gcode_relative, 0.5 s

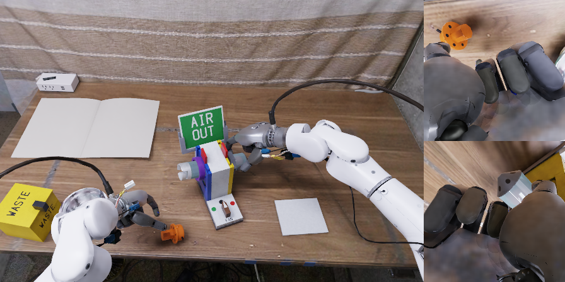R 584 -93 103, -11 33 -94, -95 -31 0, 45, tips -17 -140 238, -16 -193 238, 4 -138 136, 28 -137 128, 36 -151 114. L 402 123 81, -22 -42 -88, 81 42 -40, 50, tips -60 139 223, -58 199 224, -24 140 124, -1 144 121, 16 150 113. Camera 27 -1 824, 66 -2 -75, -1 -100 1

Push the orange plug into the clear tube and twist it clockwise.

T1 G91 G1 X0.0 Y0.0 Z0.0 A0.0 B0.0 C0.0 S0.0
T2 G91 G1 X-0.7 Y0.1 Z-1.6 A0.0 B0.0 C0.0 S49.9
